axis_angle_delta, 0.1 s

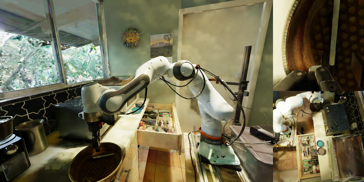R 596 372 78, -1 0 -100, -57 82 1, 32. Camera 202 768 495, 36 -91 -21, -93 -36 -4

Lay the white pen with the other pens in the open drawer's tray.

position: -0.4 -0.1 -2.7; rotation: -0.21 -0.02 -0.98 2.5; gripper: 3.2
